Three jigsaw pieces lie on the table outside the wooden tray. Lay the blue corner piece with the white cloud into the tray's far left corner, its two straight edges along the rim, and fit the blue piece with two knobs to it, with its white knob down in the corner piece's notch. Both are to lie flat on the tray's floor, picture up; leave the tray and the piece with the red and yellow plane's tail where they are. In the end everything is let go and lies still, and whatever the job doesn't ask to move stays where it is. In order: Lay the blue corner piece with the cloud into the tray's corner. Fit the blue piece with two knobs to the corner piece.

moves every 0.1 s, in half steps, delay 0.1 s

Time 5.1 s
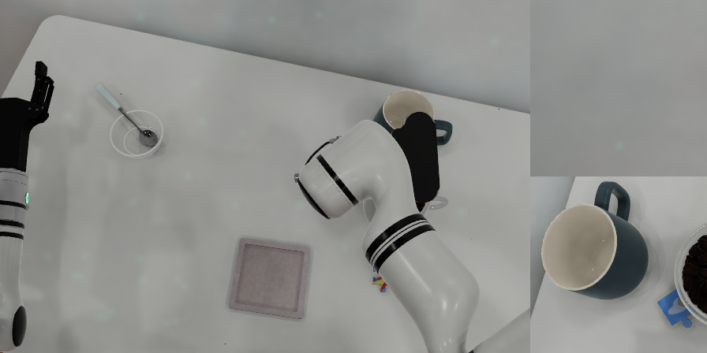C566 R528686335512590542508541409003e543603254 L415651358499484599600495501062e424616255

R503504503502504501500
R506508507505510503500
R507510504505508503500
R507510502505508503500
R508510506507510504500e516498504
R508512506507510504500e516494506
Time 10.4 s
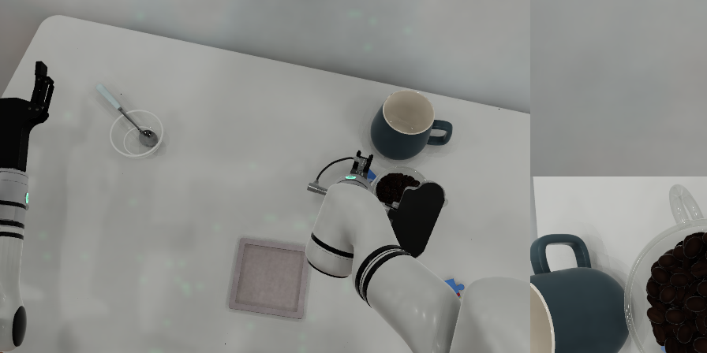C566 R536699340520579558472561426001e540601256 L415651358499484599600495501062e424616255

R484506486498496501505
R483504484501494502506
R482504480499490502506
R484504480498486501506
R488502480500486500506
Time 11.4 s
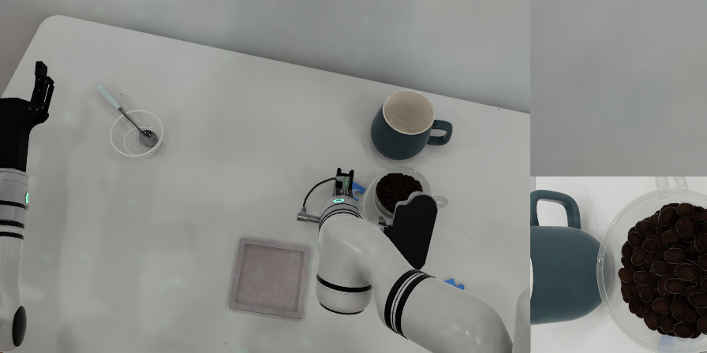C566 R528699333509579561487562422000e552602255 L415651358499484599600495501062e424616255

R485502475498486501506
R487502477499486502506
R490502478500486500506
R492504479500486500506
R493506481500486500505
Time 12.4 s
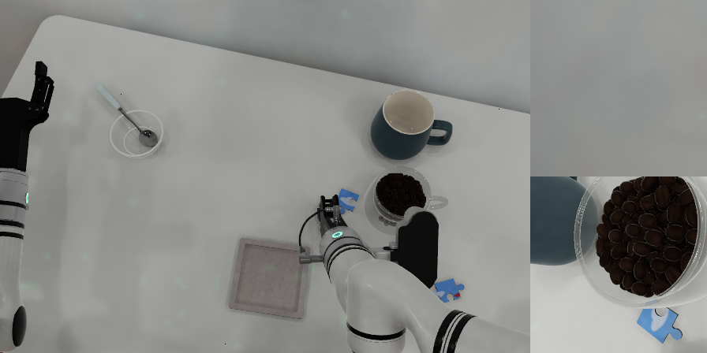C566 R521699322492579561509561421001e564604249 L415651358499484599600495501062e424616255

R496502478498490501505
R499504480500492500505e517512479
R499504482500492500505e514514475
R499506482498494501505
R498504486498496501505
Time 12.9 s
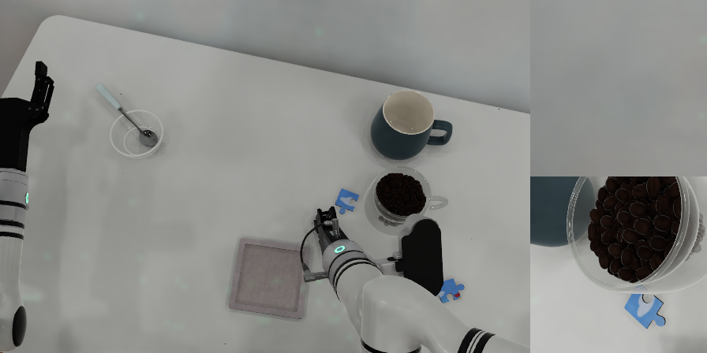C566 R520699318487579560515561422001e568605246 L415651358499484599600495501062e424616255

R501504487498498501505
R501506489500500500506
R502506491500500500506e502512485
R502504493498500501505e501508487
R502504493498500501505
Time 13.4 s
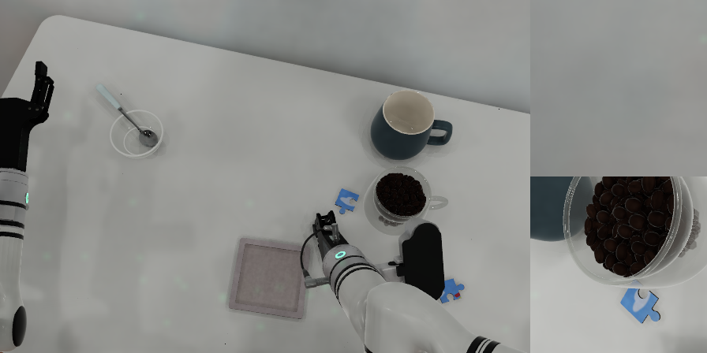C566 R520699317487579560516562423001e569606245 L415651358499484599600495501062e424616255

R503504495498500501506
R500500500500500500506
R500500500500500500506
R502498499500500500506
R502498499500500500505
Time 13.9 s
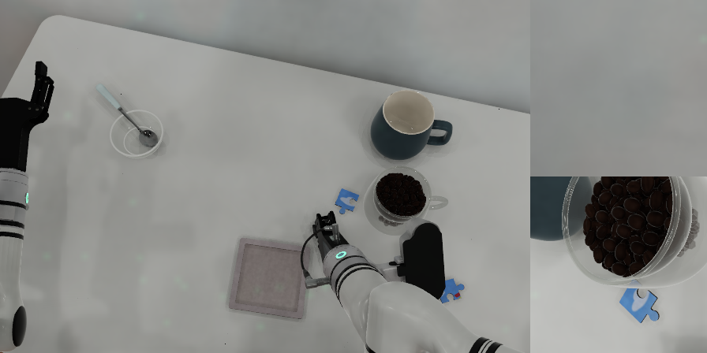C566 R519699317486579560516561423001e569606244 L415651358499484599600495501062e424616255

R502500499500500500505
hold
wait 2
R505490505498506499500
R508482508498512499500
R515476525496524499500
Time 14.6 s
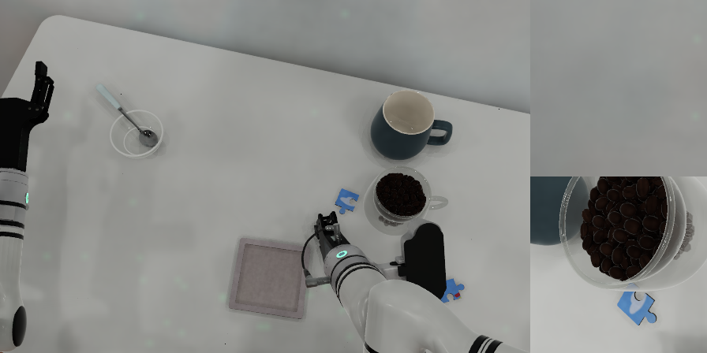C566 R520698317488580559514560421002e569606245 L415651358499484599600495501062e424616255

R524480533492534500500
R524486541490536501500
R525494539490534501500
R513496525494520500500
R508500521496518499500
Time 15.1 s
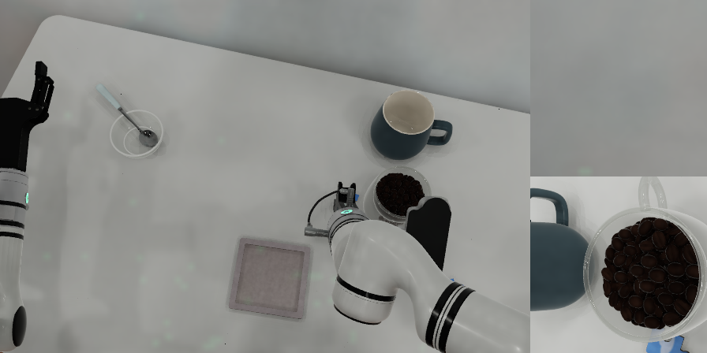C566 R528695326505584554491554417002e561603252 L415651358499484599600495501062e424616255

R510504522494522502500
R508502521494520502500
R504502515496514501500
R499504513498506501500
R499506511498504501500
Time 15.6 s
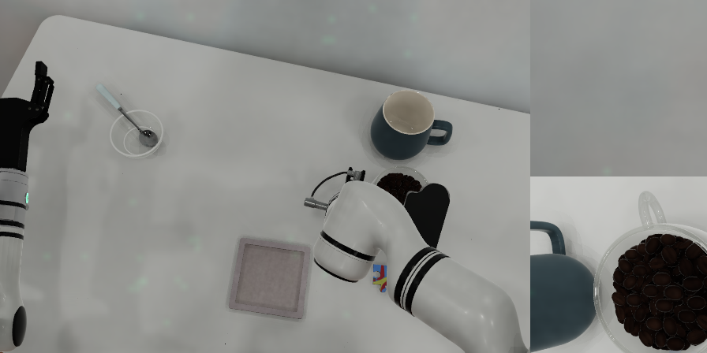C566 R532696330513586549477551417002e553601256 L415651358499484599600495501062e424616255

R501508510e483488513
R499508511500504500500e483488513
R499502511
R495502504
R494506500
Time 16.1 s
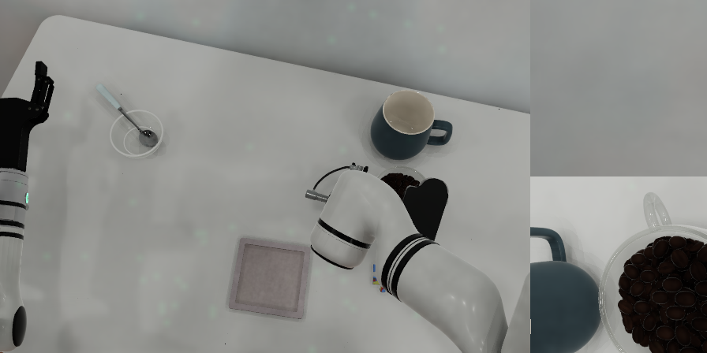C566 R533698332515586548475550417002e549599258 L415651358499484599600495501062e424616255

R496504501
R496502499
R494500500
R494500502
R496500501
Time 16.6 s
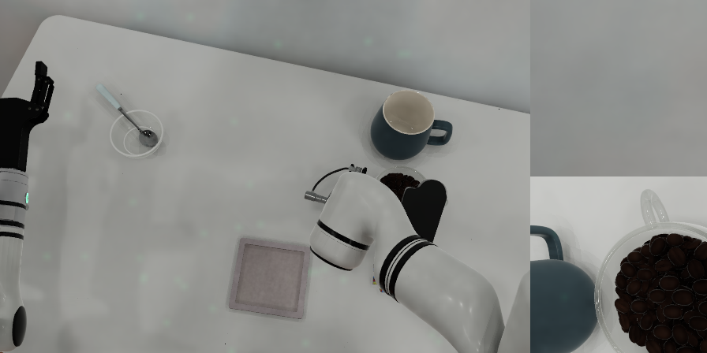C566 R533699332515586548475550417002e548600258 L415651358499484599600495501062e424616255

R496500501
R496500501
hold
hold
hold
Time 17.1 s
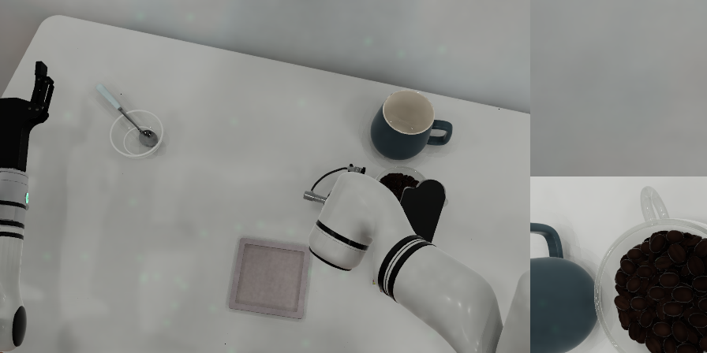C566 R532699332515586548475550417002e548600258 L415651358499484599600495501062e424616255

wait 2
R500506500
R500508500
R499506498
R498504494499500502505
R496502495499500502505
R496500493498500501505
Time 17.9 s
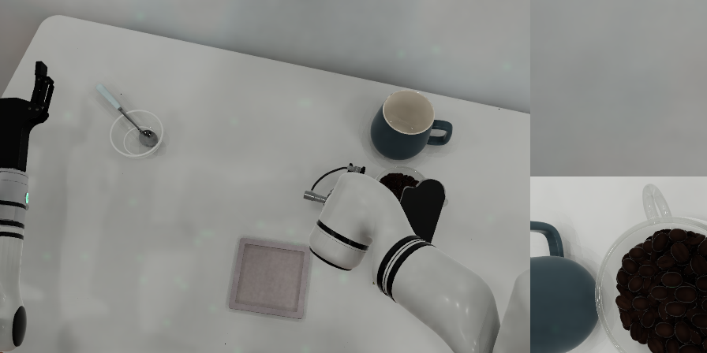C566 R532699333514586548475551417001e547600257 L415651358499484599600495501062e424616255

R495502489500500500505
R492504488500502500505
R496506487499502498505e499494504
R491506484498500499505e499494504
R488506480498500501505
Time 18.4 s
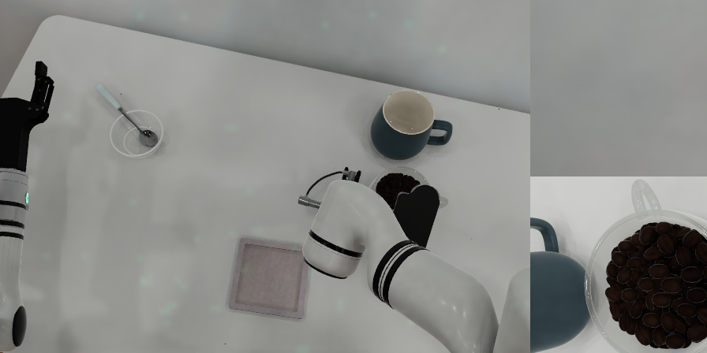C566 R531699331515586549476551418001e548600258 L415651358499484599600495501062e424616255

R485506477499500502505
R487506477498500501505
R490504478498502501505
R488506480498502501505
R492506486498500501506e497494505
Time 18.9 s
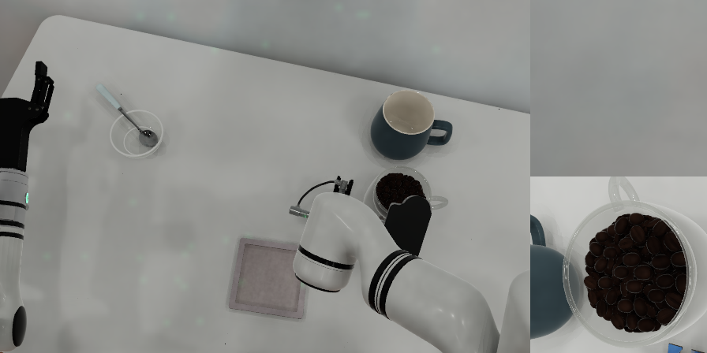C566 R527699327514586549475551418001e548600257 L415651358499484599600495501062e424616255

R492506486498500501506e498492507
R489504482498500501506
R489502482498500501506
R492504486498500501506
R495506489498502501505
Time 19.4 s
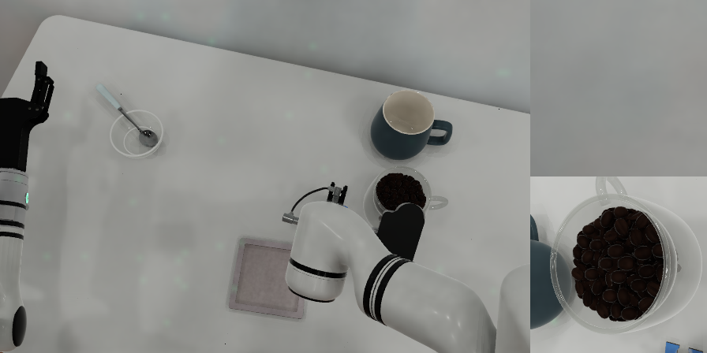C566 R525699325514586549475551417001e548599258 L415651358499484599600495501062e424616255

R497506490498502501505
R497506490498500501505
R498506492498500501505
R498504492498500501505
R500500500500500500505
R500500500500500500505
R500500500500500500505
R500502500500500500506
R499502498500500500506
R499500498500500500505
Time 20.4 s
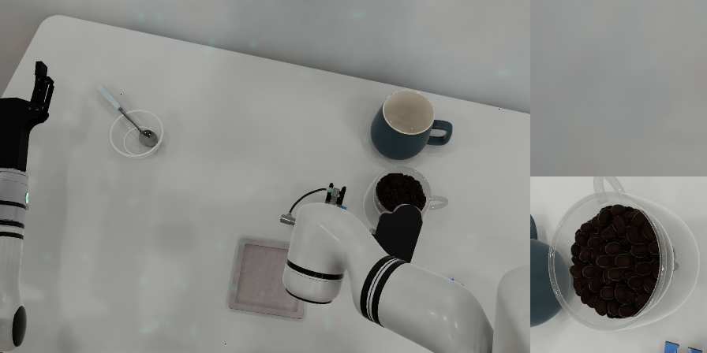C566 R525699325515586549476551418001e547599258 L415651358499484599600495501062e424616255

R501500498500500500505
R501502498500500500505
R504502499500500500505
R504500499500500500505
R502498499500500500505
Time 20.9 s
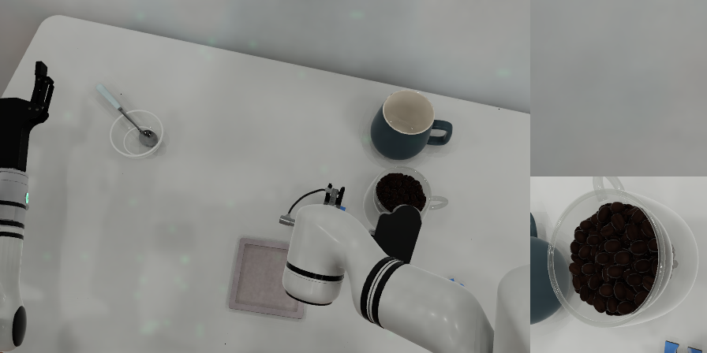C566 R524699325514586549476551418001e548599258 L415651358499484599600495501062e424616255

R502494499500502500505
R502486499500502500505
R502480501500500500505
R503482503496486493505
R503486503492472488500
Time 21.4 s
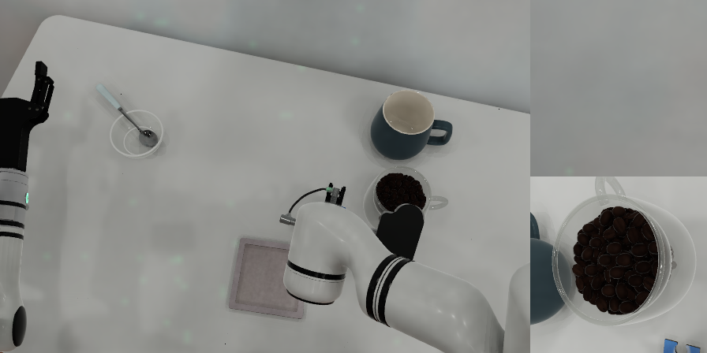C566 R525697324514586548478550416002e549598259 L415651358499484599600495501062e424616255

R501486502488454480500
R500484500486440473500
R500484500486434473500
R499486498484434473500
R500488494484436473500
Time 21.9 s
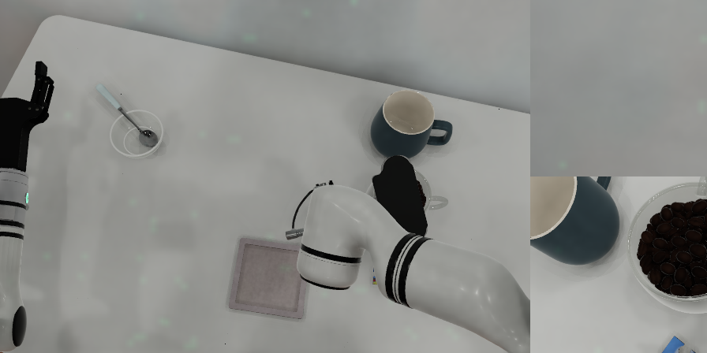C566 R525694323510590542538535415002e553592263 L415651358499484599600495501062e424616255

R496488493484436473500
R497492488484436473500e501492504
R496494487484436473500e500500500
R501500481485446475500
R500500484488454478500
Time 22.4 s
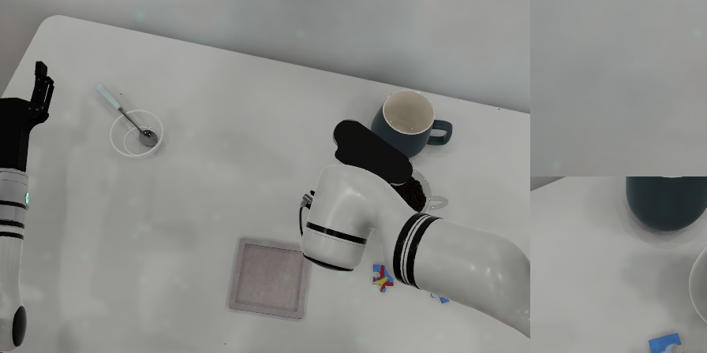C566 R524693319511593534586509449002e553588265 L415651358499484599600495501062e424616255

R497498490492468486500
R498498492495480491500
R499498498499492496500e503510495
Re504512493
hold
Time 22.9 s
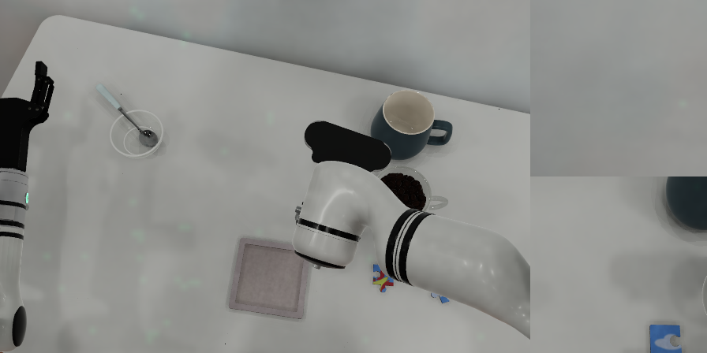C566 R524693317512594532593500464002e552587265 L415651358499484599600495501062e424616255

hold
hold
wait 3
R501504504496500501540
R500510506494502502540
R499510511495506504529
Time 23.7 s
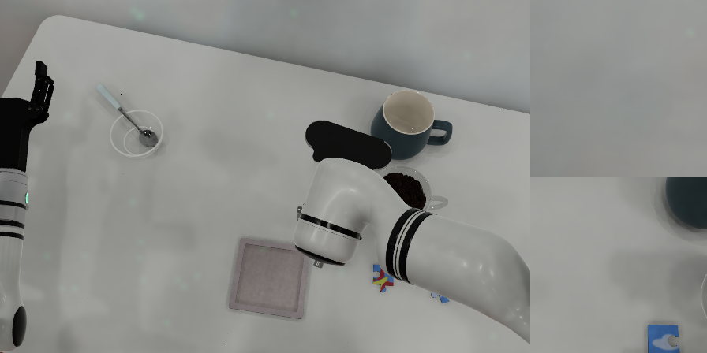C566 R525694318512594530593499464024e551588265 L415651358499484599600495501062e424616255

R493508506497504503510
R498506509498502501500
R499508511496502501500
R499508513
R498506509
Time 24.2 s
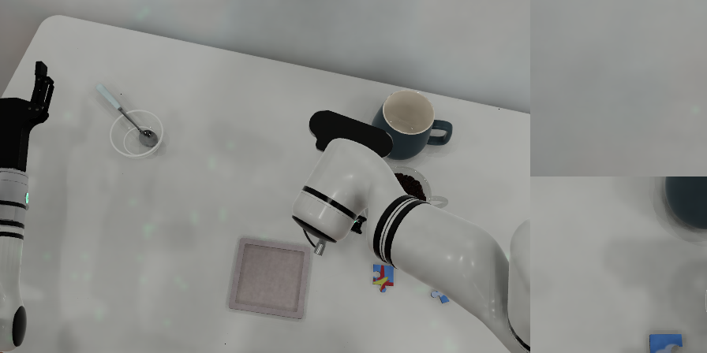C566 R525696320512596527592499461043e547589265 L415651358499484599600495501062e424616255

R495504505
R497504503
R496504501
R498504501
R499504502
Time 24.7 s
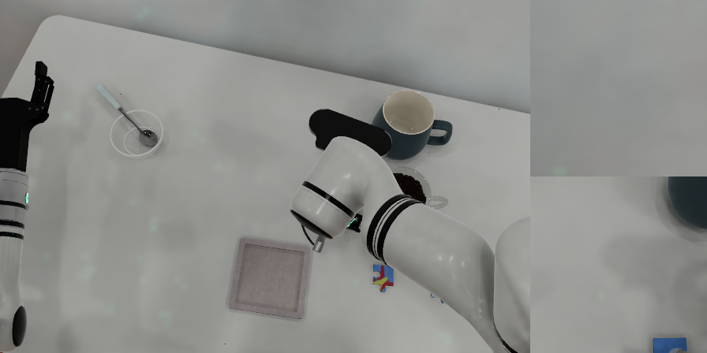C566 R525697321512596527592499461043e545590264 L415651358499484599600495501062e424616255

R499504502
R498504501
hold
R498502501
R500504500
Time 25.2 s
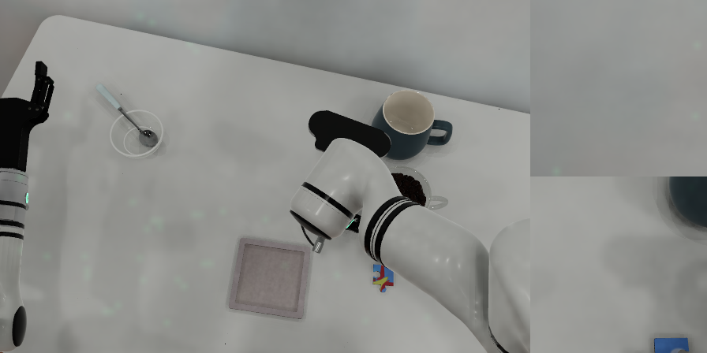C566 R525698321512596527592499461043e544591264 L415651358499484599600495501062e424616255

R498504501
R501504502
R500500500
R500500500
hold
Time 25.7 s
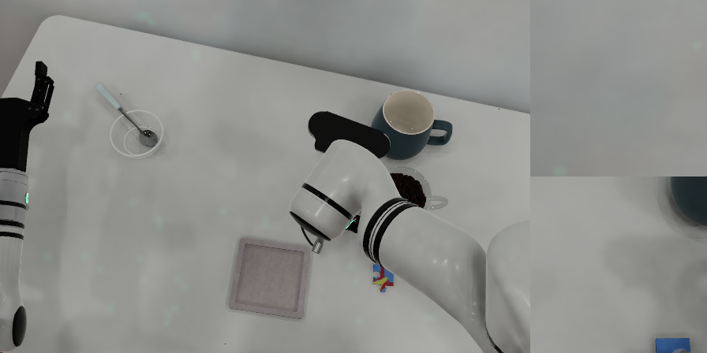C566 R525698321512596527592499461043e544591264 L415651358499484599600495501062e424616255

hold
R500502500
R500504500
hold
R499504498
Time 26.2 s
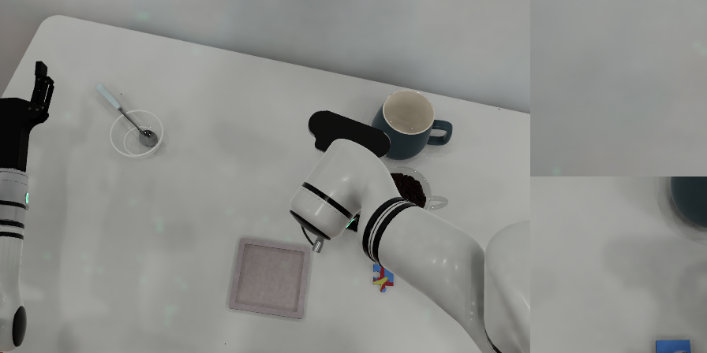C566 R525698321512596527592499461044e544591264 L415651358499484599600495501062e424616255

R500500500
R500500500
hold
hold
hold
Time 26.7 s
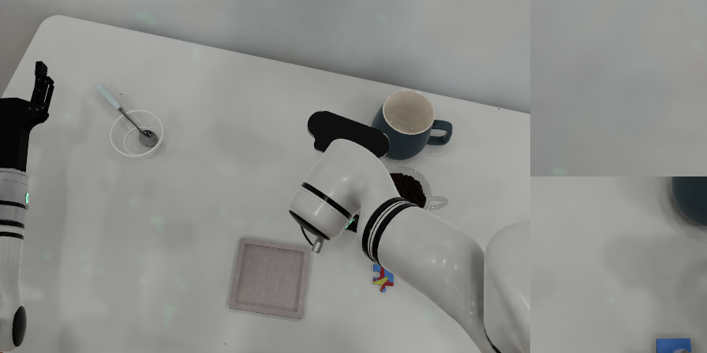C566 R525698321512596527592499461044e544591264 L415651358499484599600495501062e424616255

R502500501500500500483
R502502501501500502483
R502502499501500502489
hold
hold
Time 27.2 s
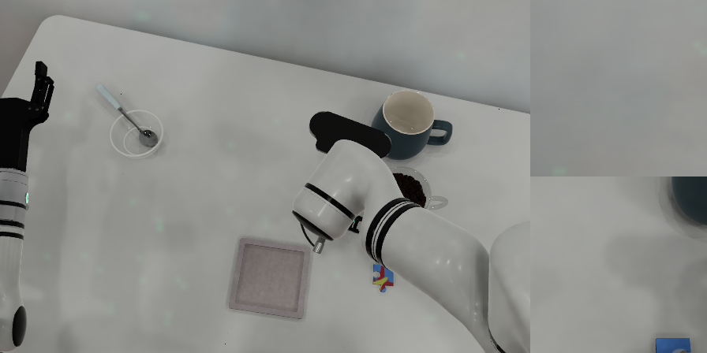C566 R525699321511596527592500461029e545591264 L415651358499484599600495501062e424616255

hold
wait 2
R500498500500500500516
R500496500500500500516
R500498500500500500511
hold
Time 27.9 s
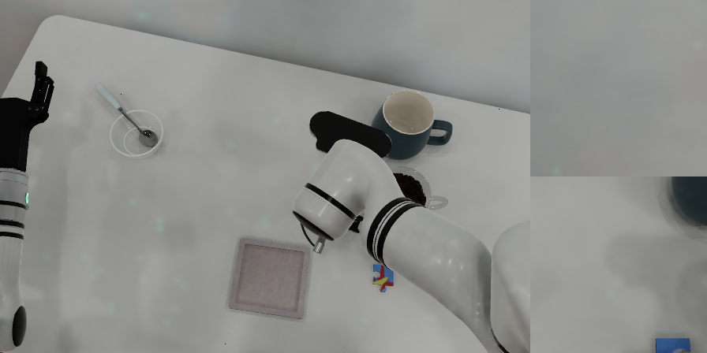C566 R525698321511596527592500462042e545591264 L415651358499484599600495501062e424616255

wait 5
R500502500
hold
R500504500
R498504501
R500500500
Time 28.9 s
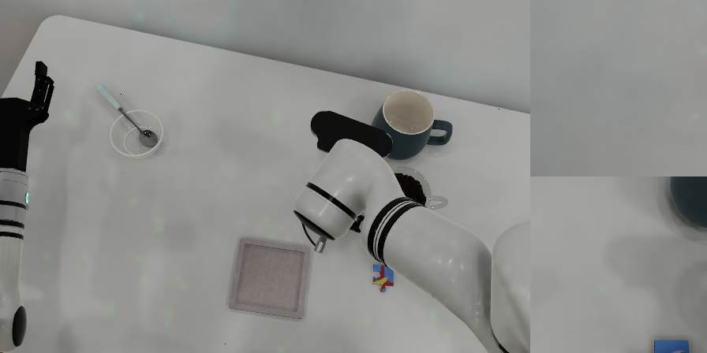C566 R525698321511596527592500461043e545591264 L415651358499484599600495501062e424616255

R500500500
hold
hold
R500502500
R500504500
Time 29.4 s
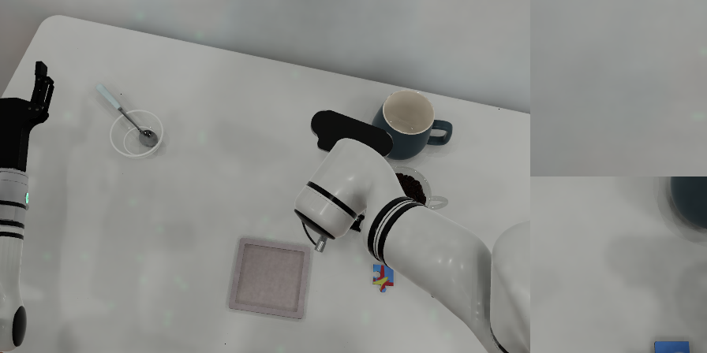C566 R525698322511596527592500462043e545591264 L415651358499484599600495501062e424616255

R499504498
R499504496
R499504496
R499504498
R499504498
R499504496
R499504496
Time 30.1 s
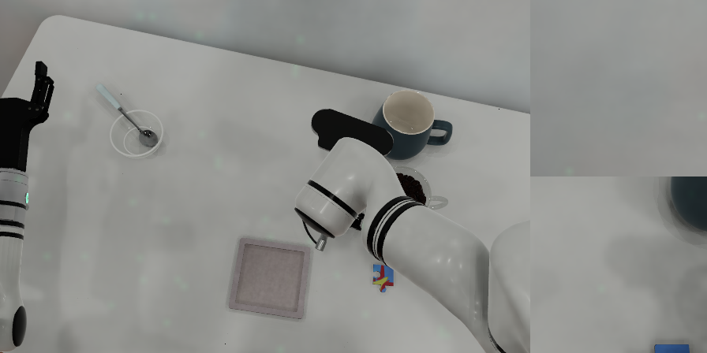C566 R525698322511596527592500462044e544591264 L415651358499484599600495501062e424616255

R499504496
R499504496500500500483
R499504496500500500483
R496504495500500500489
R497504497
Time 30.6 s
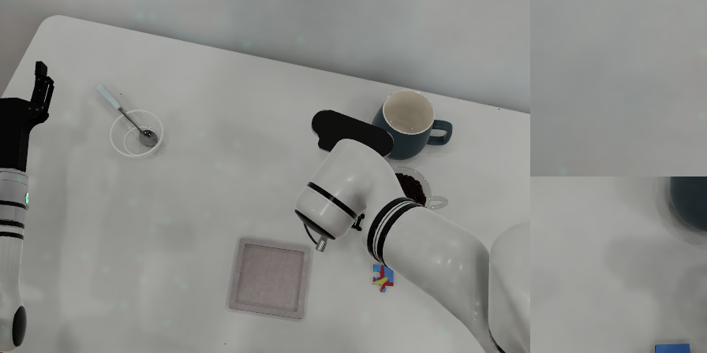C566 R526699322512595528592500461029e545591264 L415651358499484599600495501062e424616255

R497504497
R497504497
R497504497
R496502495
R496504495
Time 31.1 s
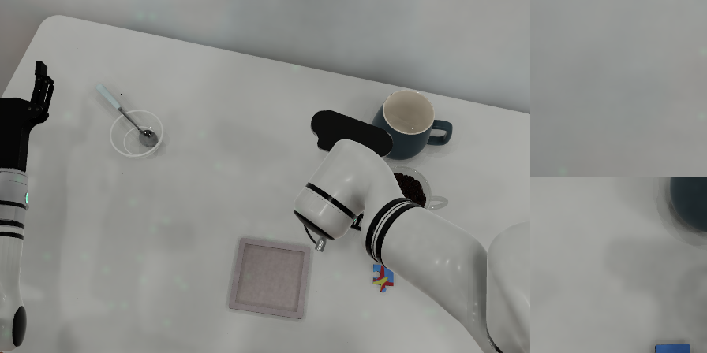C566 R526699322512595528592500462028e544591263 L415651358499484599600495501062e424616255

R497504497
R499502496
R498502494
R499504496
R499504496
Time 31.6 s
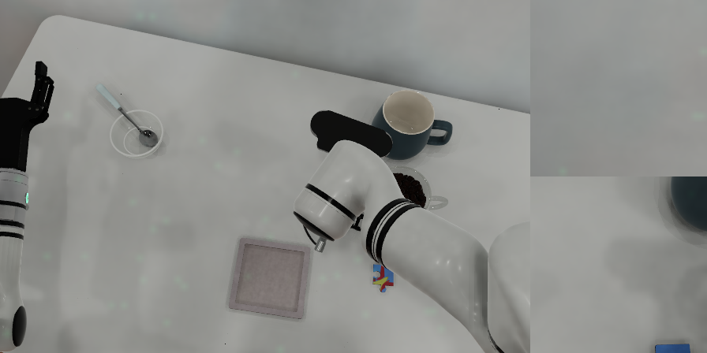C566 R525699322512595528592500462028e544591263 L415651358499484599600495501062e424616255

R499502496
R499502496498500501507
R499504496498500501507
R499504496498502501505
R496504495
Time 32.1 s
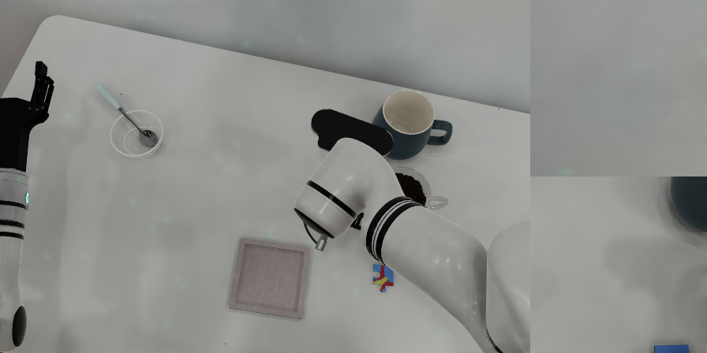C566 R525698322512595528592500462032e544591264 L415651358499484599600495501062e424616255

R500500500500500500500
R500500500
hold
hold
hold
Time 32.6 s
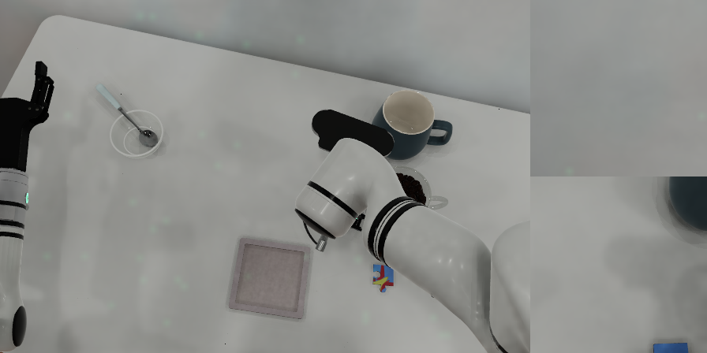C566 R526698322511596527592500462034e545591264 L415651358499484599600495501062e424616255

hold
R500500500500500500492
R500500500500500500492
R500500500500500500494
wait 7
R488484493500496500500
R475470484499492502500
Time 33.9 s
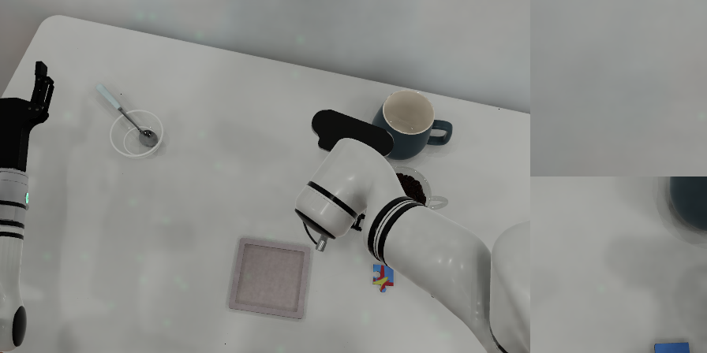C566 R524698321511596527593500462028e545590264 L415651358499484599600495501062e424616255

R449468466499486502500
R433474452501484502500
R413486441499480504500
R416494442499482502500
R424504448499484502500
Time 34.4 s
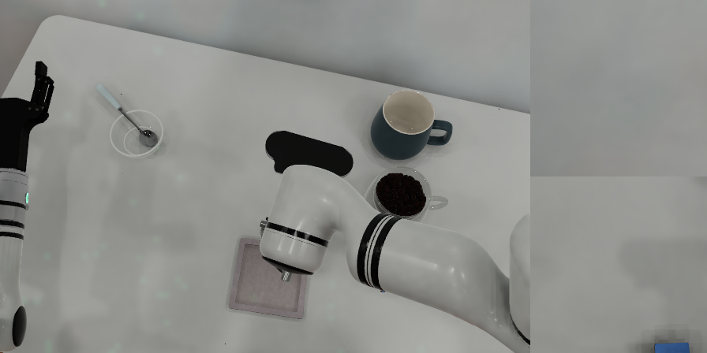C566 R507693309504596527597503474028e546588265 L415651358499484599600495501062e424616255

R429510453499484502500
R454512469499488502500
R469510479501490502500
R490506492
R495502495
